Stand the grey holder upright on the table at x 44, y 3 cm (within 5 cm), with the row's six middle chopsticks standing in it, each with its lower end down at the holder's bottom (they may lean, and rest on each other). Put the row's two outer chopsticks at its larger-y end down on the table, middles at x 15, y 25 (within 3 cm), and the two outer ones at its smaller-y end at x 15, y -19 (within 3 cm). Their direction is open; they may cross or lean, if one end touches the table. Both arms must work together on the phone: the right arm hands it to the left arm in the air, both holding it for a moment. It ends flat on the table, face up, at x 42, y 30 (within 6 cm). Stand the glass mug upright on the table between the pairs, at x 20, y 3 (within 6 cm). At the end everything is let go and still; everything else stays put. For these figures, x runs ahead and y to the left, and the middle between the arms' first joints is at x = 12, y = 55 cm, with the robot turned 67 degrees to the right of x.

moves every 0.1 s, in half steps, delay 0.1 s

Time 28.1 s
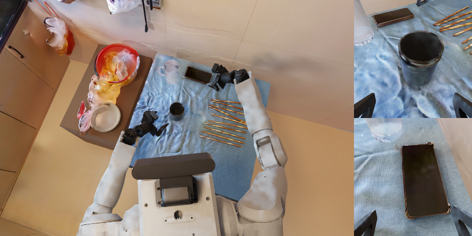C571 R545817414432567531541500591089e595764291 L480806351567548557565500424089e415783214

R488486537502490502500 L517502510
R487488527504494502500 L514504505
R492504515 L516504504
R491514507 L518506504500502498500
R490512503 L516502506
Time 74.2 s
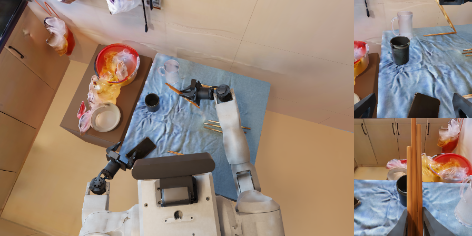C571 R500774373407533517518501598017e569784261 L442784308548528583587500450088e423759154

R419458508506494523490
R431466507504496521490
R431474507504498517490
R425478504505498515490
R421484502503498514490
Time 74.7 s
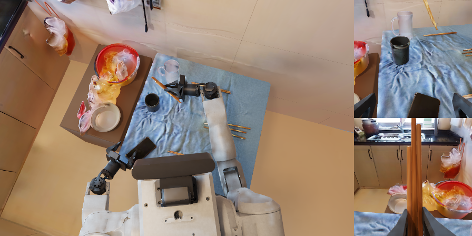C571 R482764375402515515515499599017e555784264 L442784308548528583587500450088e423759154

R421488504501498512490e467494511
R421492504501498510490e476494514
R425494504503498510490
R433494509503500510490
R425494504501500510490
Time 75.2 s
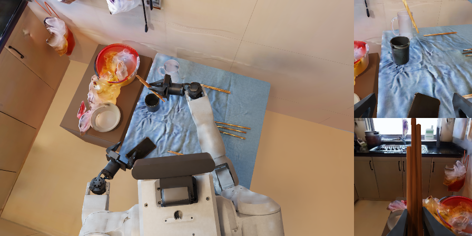C571 R464762376401506515515498599017e546783266 L442784308548528583587500450088e423759154

R426504500501498510490e484494514
R432516499501498510490e496494516
R468542497
R506560503
R512572497
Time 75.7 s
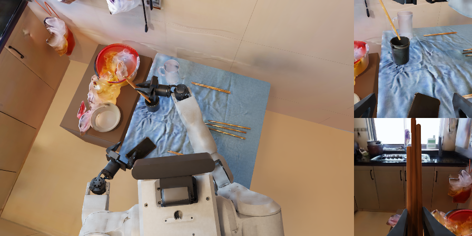C571 R449765376401498513513498599017e542782268 L442784308548528583587500450088e423759154

R509578493e533506495
R507580493e536506498
R511568495
R508550499
R502532496
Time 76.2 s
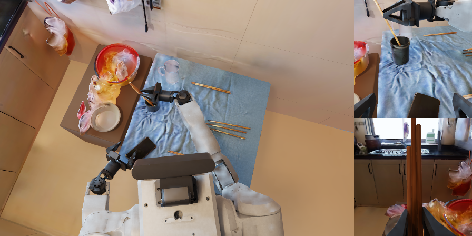C571 R452781376401499514514499599017e547783268 L442784308548528583587500450088e423759154

R501528494
R501526494e516500502
R499526494e518500504
R502528496
R504524500
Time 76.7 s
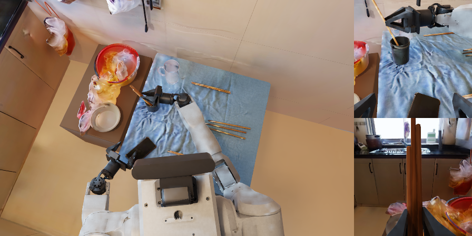C571 R452786375401498514514499599017e549783268 L442784308548528583587500450088e423759154

R500520498
R500520496
R500518496
R498512496
R498508498
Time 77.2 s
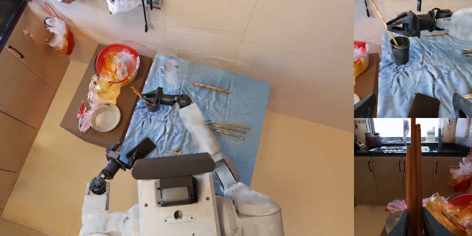C571 R452790375401499514514499599017e549783268 L442784308548528583587500450088e423759154

R498504498
R498504496
R498506496
R498506496
hold
R498502498500500500524
R498500500500500500524
R500500500500500500520
hold
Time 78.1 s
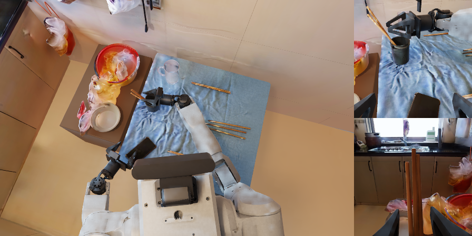C571 R453790375401498514514499599038e549783268 L442784308548528583587500450088e423759154

hold
hold
hold
R524492496
R551486491
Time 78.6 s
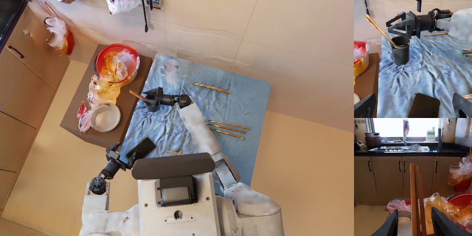C571 R453790375401498514514499599039e550783267 L442784308548528583587500450088e423759154

R571486489
R579490490
R574494487498500496500
R572494485499500494500
R572502483497502488500
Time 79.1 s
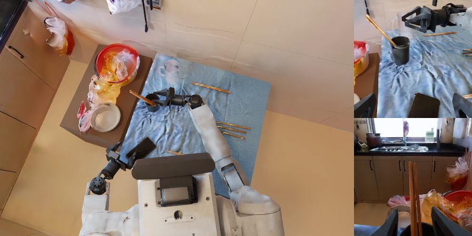C571 R468787373401499514514498599039e560784263 L442784308548528583587500450088e423759154

R572508481496502483500
R571520477494502477508
R571526477495502473508
R573524477495502473509
R573524479495502473505
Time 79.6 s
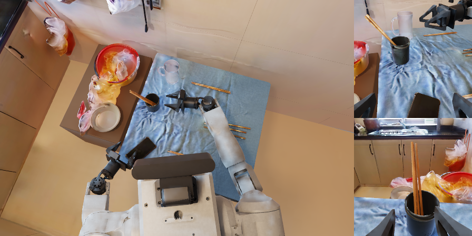C571 R485790368403516515516500599047e574784258 L442784308548528583587500450088e423759154

R571524479495502473507
R571524477495502473505
R571524477495502473507
R571526477495502473505
R571524477495502473506
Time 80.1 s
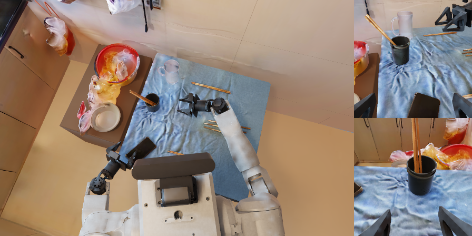C571 R502796364409538516518501598057e590782253 L442784308548528583587500450088e423759154

R571522477495502473500
R571522477495502473507
R571522477495502473505
R571524477495502473507
R571524477493502473505
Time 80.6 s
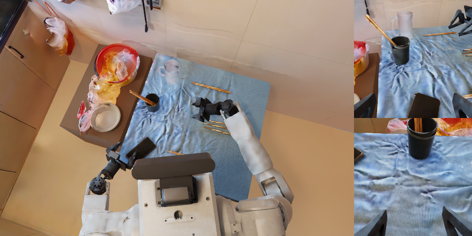C571 R518801358421559515520501598066e604777250 L442784308548528583587500450088e423759154

R571522477493502473507
R571520477495502473505
R569522477495502473507
R569524475495502473505
R571522477495502473505
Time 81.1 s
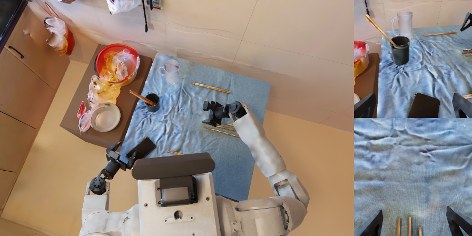C571 R536807354436576514523501597076e616770248 L442784308548528583587500450088e423759154

R569522475493502473500
R567522475493502473500
R567520477495502473500
R542512482496500483500
R536512484495500487500
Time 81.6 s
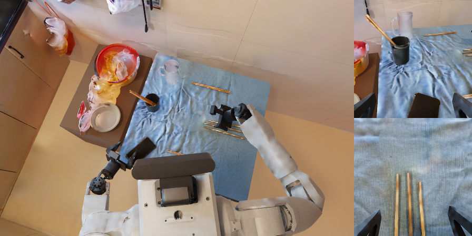C571 R552812349455588511525500597080e626762247 L442784308548528583587500450088e423759154

R536514486497502486500
R536516484496502483500
R528510487497500490500
R517512494499500494500
R509518495
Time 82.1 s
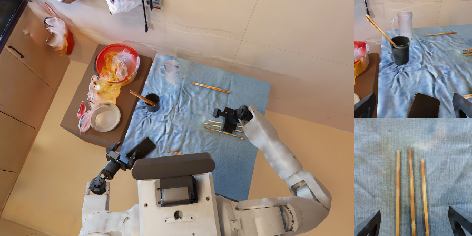C571 R559815346464593509526501597080e631758246 L442784308548528583587500450088e423759154

R507518495
R505518492498500498500
R507518495
R506518497498500496500
R506516499
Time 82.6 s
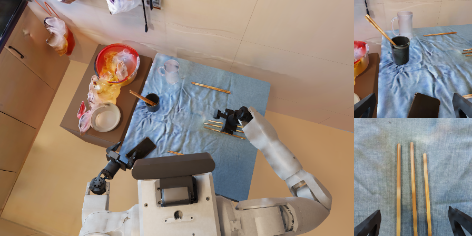C571 R560818345466594508526501597080e631758246 L442784308548528583587500450088e423759154

R502512498e491510493
R502504500e491510493
R496502498
R497502494
R498502496
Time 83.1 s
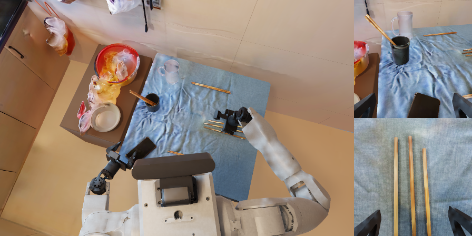C571 R562820346468594509526500597080e630759245 L442784308548528583587500450088e423759154

hold
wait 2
R498520496
R498538496500496500500
R499548494
R500548496
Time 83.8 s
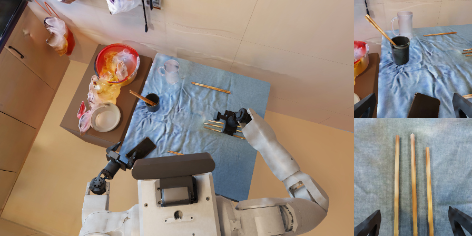C571 R561824345467594508524501597080e629760245 L442784308548528583587500450088e423759154

R498536500
R500528500
R500520500
R500516500
R500510500502500500482
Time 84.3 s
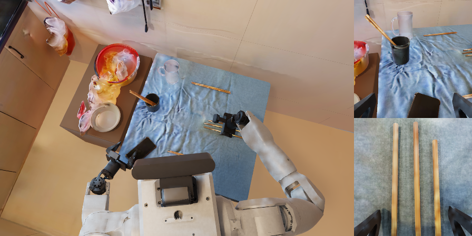C571 R561831345467594507524501597080e626763244 L442784308548528583587500450088e423759154

R500506500502500500482
R502504502502500498475
R503504506502502498485
R503504506502502498477
R503506508502502498485
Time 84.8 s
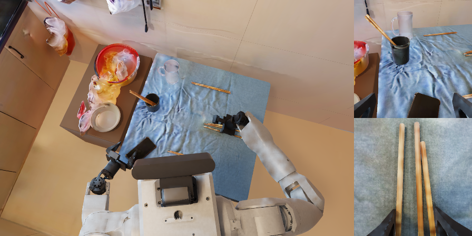C571 R561832344466594506523502597041e626763244 L442784308548528583587500450088e423759154

R503506508502500498464
R505502509504500498472
R507502509504502496484
R507504507504502496484
R506502505502502498484
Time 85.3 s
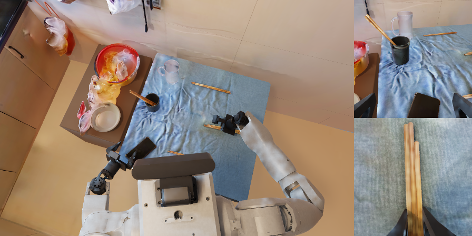C571 R561832344466594506523502597017e626763244 L442784308548528583587500450088e423759154

R504480504
R502460502
R506448501
R504440502
R506462503
R502486498
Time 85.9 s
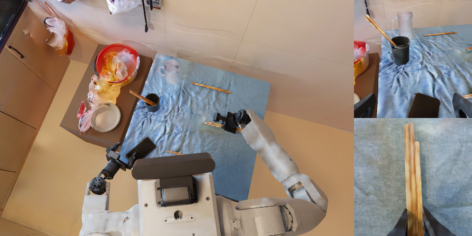C571 R561824345467594509524500597017e628761244 L442784308548528583587500450088e423759154

R500496498
hold
hold
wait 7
R469478509503498510490
R438456520506498523490
